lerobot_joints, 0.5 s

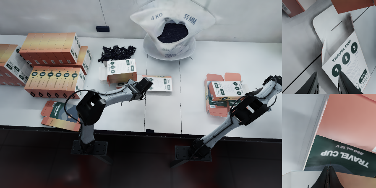R joints -50 137 129 -80 -8 111, 321 -658 90, 14 6 -99, -33 94 1, 1. L joints -47 111 77 -21 -24 -101, 381 10 92, 65 -9 -75, 66 -43 62, 25. Camera -171 -16 987, 49 3 -87, 5 -100 -1
{"right_j1.pos": -50.5, "right_j2.pos": 136.7, "right_j3.pos": 129.2, "right_j4.pos": -80.0, "right_j5.pos": -8.1, "right_j6.pos": 110.6, "right_grip.pos": 1, "left_j1.pos": -46.8, "left_j2.pos": 111.1, "left_j3.pos": 76.7, "left_j4.pos": -21.3, "left_j5.pos": -24.3, "left_j6.pos": -101.2, "left_grip.pos": 26}

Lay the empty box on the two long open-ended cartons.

{"right_j1.pos": -50.6, "right_j2.pos": 137.7, "right_j3.pos": 129.9, "right_j4.pos": -80.0, "right_j5.pos": -7.9, "right_j6.pos": 111.4, "right_grip.pos": 0, "left_j1.pos": -46.8, "left_j2.pos": 111.1, "left_j3.pos": 76.7, "left_j4.pos": -21.3, "left_j5.pos": -24.3, "left_j6.pos": -101.2, "left_grip.pos": 26}
